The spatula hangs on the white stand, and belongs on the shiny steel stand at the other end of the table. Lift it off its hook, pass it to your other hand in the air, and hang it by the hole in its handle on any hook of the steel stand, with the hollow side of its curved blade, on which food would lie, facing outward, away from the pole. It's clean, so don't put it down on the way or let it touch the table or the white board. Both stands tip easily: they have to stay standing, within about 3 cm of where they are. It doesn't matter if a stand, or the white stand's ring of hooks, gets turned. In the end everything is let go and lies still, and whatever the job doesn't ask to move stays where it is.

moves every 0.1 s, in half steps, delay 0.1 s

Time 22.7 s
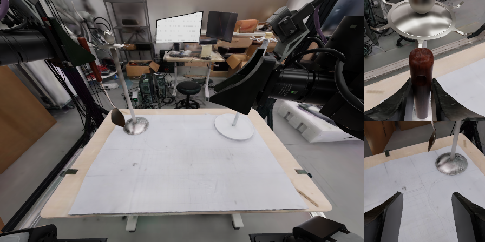C541 R518533316406500535535502594051 L430523354542506591591500458017

L504510517
L505508515
L505508515
L505508515
L505508513
L503502508
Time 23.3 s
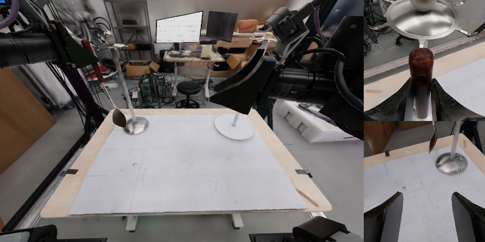C541 R518533316406500535535502594051 L431524355541507591591499458017

L501494503
L500490500
L500490500
L500492500
L500492500
L500494500
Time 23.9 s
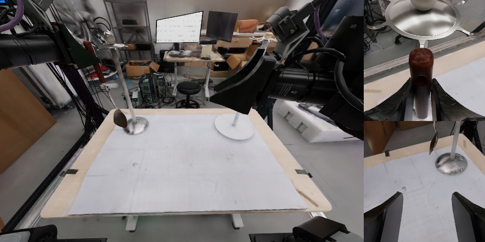C541 R518533316406500535535502594051 L431525357542508591591498458017

hold
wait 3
L501504503
L502504505
L504504510500502500490
L506504516
